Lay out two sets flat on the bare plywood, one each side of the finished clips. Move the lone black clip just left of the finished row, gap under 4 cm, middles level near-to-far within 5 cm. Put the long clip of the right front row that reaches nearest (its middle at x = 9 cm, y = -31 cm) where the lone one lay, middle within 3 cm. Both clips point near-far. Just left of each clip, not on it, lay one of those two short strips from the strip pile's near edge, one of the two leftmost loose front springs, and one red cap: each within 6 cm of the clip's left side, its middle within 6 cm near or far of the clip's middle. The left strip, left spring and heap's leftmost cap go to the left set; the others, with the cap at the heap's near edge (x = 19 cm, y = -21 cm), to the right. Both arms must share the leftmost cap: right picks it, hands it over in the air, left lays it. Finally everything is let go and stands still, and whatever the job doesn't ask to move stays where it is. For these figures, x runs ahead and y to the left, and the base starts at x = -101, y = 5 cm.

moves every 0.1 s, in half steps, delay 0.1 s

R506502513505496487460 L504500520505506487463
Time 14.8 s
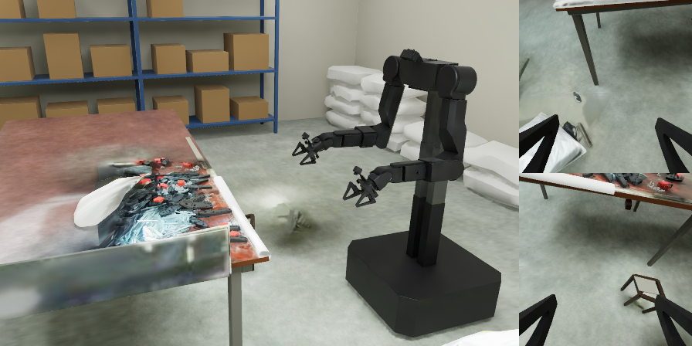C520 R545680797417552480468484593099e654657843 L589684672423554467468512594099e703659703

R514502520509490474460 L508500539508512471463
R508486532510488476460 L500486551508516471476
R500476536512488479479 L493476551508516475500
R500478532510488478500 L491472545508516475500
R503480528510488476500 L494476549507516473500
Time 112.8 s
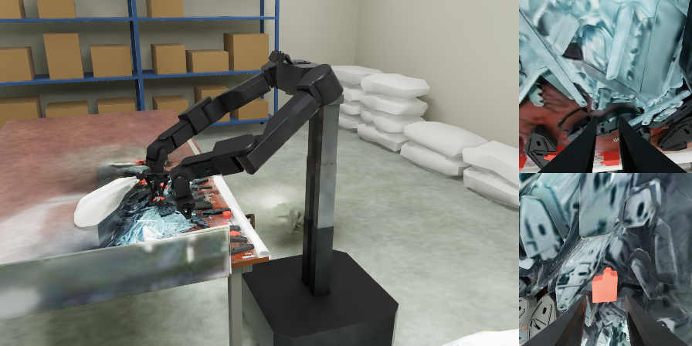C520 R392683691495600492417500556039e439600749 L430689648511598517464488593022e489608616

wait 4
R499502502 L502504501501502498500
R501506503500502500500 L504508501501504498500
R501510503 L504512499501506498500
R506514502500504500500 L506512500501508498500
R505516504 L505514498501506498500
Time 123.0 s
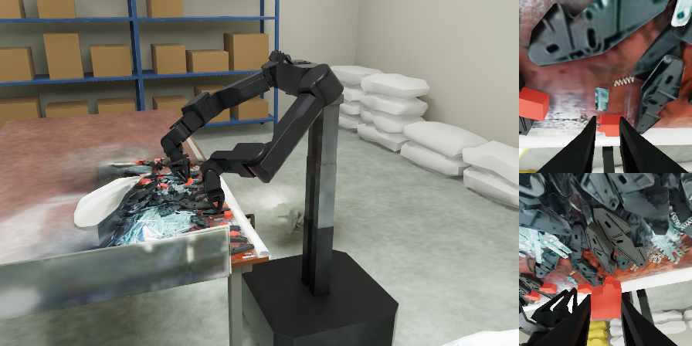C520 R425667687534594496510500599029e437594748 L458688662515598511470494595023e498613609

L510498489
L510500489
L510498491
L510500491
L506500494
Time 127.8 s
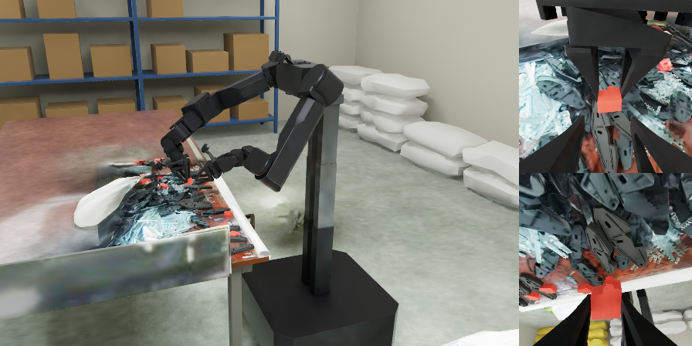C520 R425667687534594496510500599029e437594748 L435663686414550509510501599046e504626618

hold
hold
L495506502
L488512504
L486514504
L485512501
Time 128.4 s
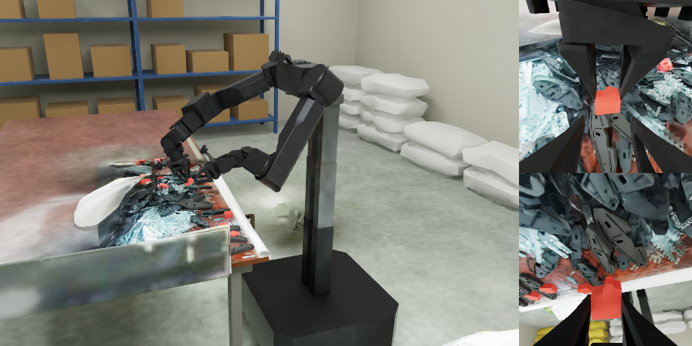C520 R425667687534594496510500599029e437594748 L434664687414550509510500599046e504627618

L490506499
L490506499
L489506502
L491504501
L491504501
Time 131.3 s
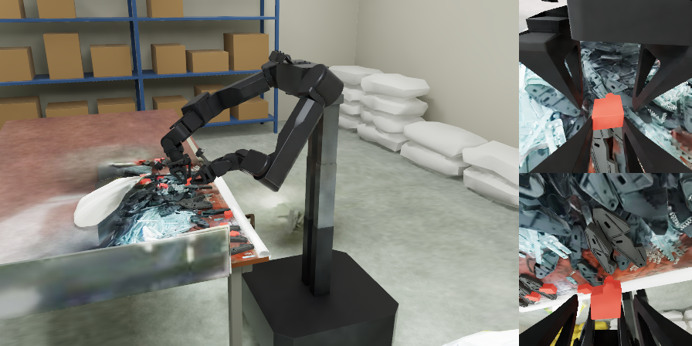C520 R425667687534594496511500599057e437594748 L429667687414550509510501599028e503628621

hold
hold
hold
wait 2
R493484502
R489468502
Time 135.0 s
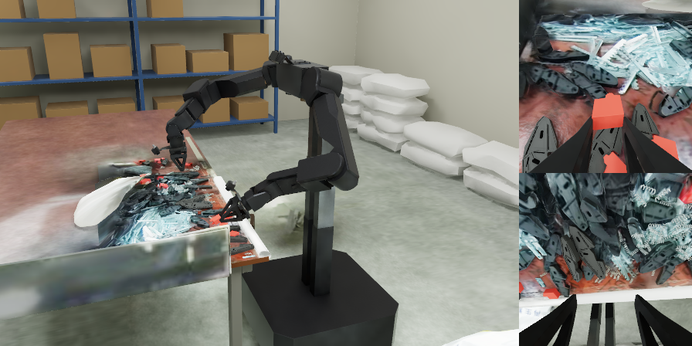C520 R418659705514599500484502599058e434582767 L466677613415551486482497598028e558613584

R500496517499494504500 L529512429495492496500
R500498517498492506500 L531514435499492497500
R498498523500494506500 L540518414495488496500
R502498520501496504500 L534516427493490495500
R500498517499494504500 L531518435495492496500
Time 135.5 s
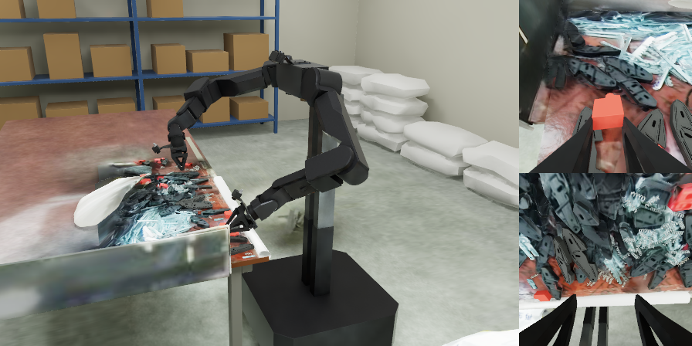C520 R417659707511599500481502598058e434581770 L471679600417552481477499597028e564607581

R500498519498492506500 L530520438499492497500
R498498525500492506500 L537524424498490495500
R502498520501494503500 L531518435496492494500e523490500
R503496516501494504500 L521526458495494496500e515506505
R501496515498494506500 L514536479
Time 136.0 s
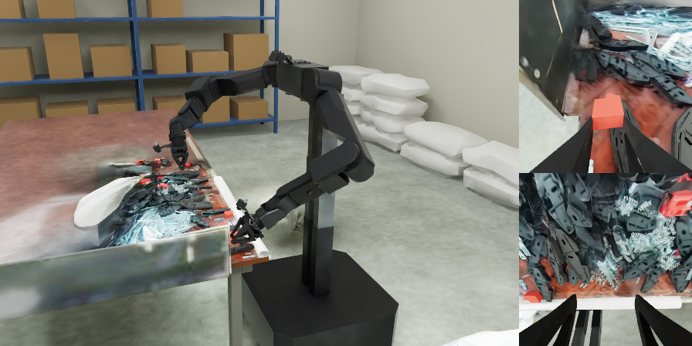C520 R416660710506600500476501597058e434581773 L476682587418552476472499596028e567605581

R502496518499494504500 L511540487
R500498517 L507538498
R502498513499496502500 L508532503
R502496511 L511530499
R500498517501496504500 L509528503
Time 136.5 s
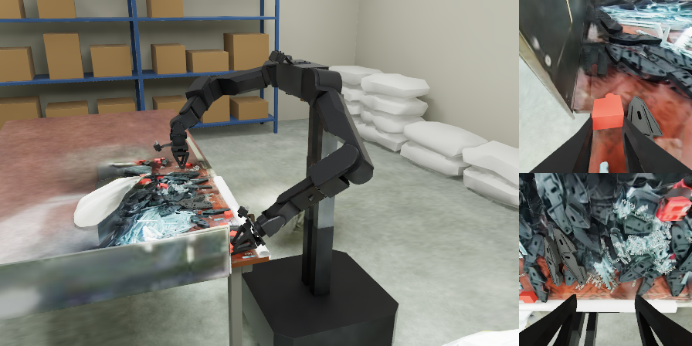C520 R416660712504600500473501596058e435580775 L476687584418552475470500595028e567607582

R499498521500492506500 L509530505
R501498522499492504500 L508530507
R502496520499496504500 L507526505
R500496513 L508518503
R504496506 L507512505
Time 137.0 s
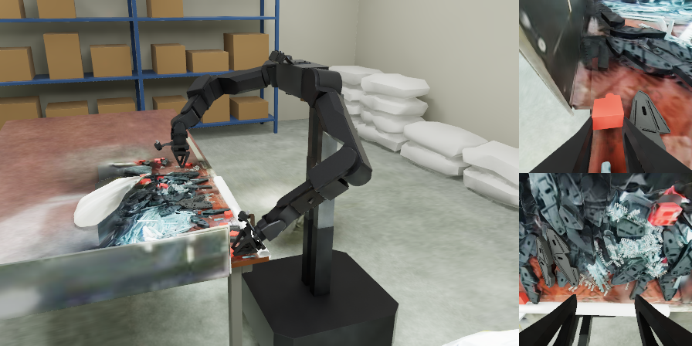C520 R415660715501600500469501595058e435580778 L477691584419552474470500595028e566610583

R504496506 L504510506
R504496506 L504510506
R504496506 L506510506
R502498505 L504508506
L503504503
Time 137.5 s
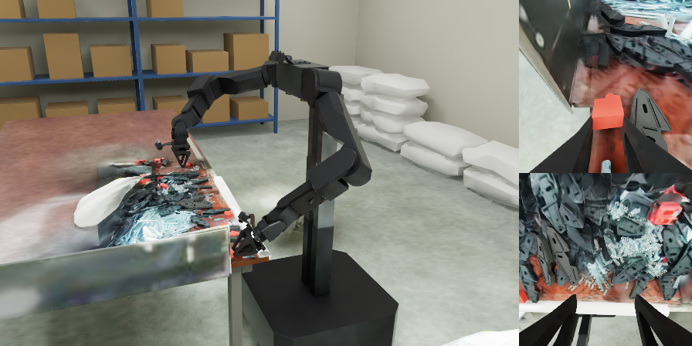C520 R415660715501600499469501595058e436580779 L477692585419552475470500595028e566610583

L504504501
hold
hold
hold
hold
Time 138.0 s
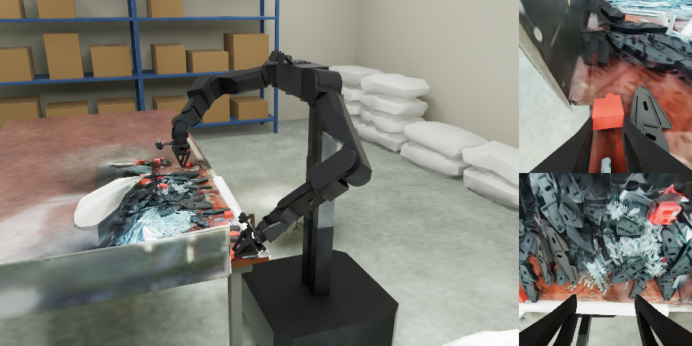C520 R416660716501600499469501595058e436579779 L477692585419553475470500595028e566610583

hold
L499498502500500500518
L499498502500500500518
L499498502500500500513
hold
hold
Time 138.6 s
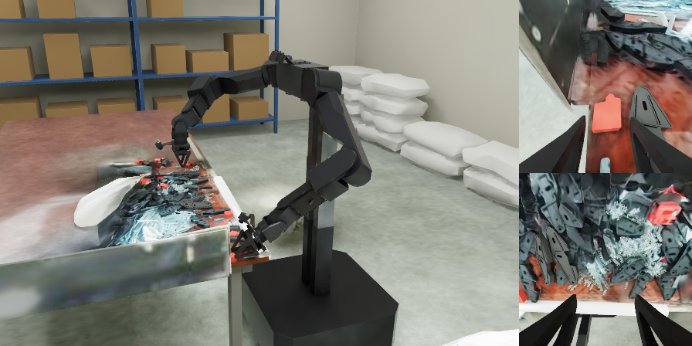C520 R416660716501600499469501595058e436579779 L477692585419553475470500596044e566610583

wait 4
L508488503
L515480505
L528458510
L535436508
L547418506
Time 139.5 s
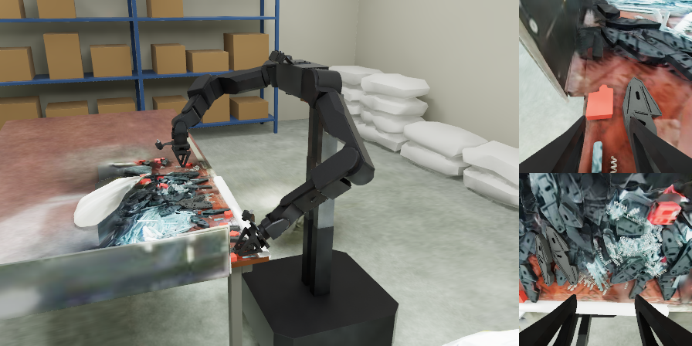C520 R416660716501600499469501595058e436579779 L483689588420554475471501596044e570606582

L545408511
L545406522
L545406522
L524436515
L504466508
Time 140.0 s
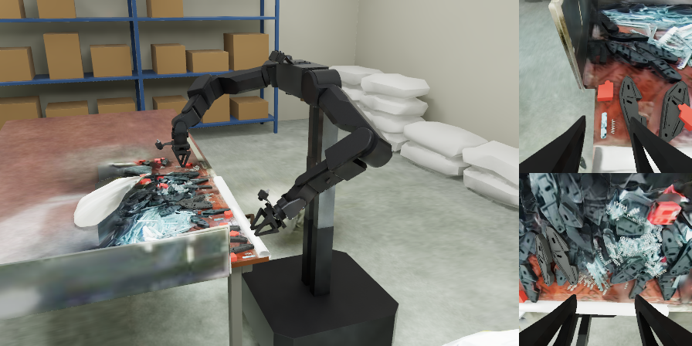C520 R416660716501600499469501595058e436579779 L494673591420554475470501595044e577592577

L492482497
L492486499
L492486497
L492486497
L494488498
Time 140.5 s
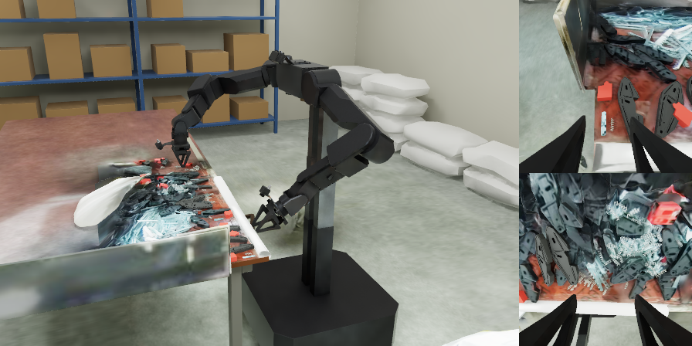C520 R416660716501600499469501595058e436579779 L495671591419554475471501596044e577589577

L496492499
L496496499
L497496497
hold
hold
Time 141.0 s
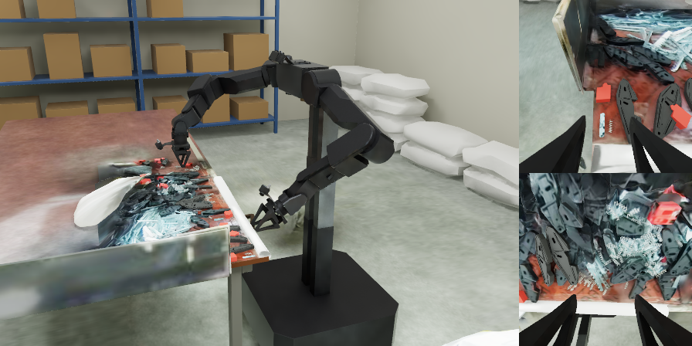C520 R416660716501600499469501595058e436579779 L494671591419553475471500596044e577589577

hold
hold
hold
hold
hold
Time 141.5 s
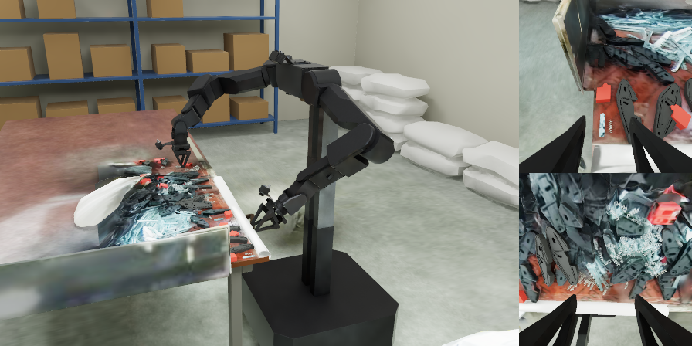C520 R416660716501600499469501595058e436579779 L494671591419553475471500596044e577589577

hold
hold
hold
hold
hold
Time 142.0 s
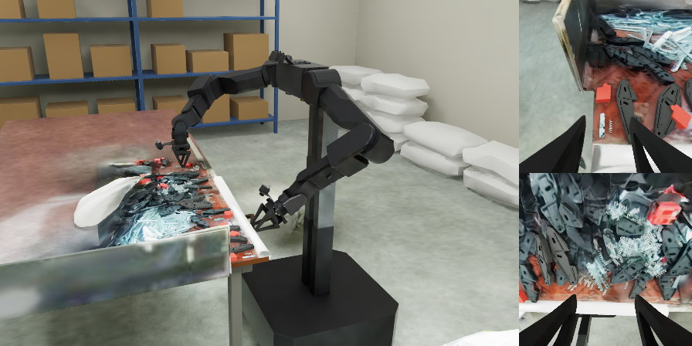C520 R416660716501600499469501595058e436579779 L494671591419553475471500596044e577589577

done
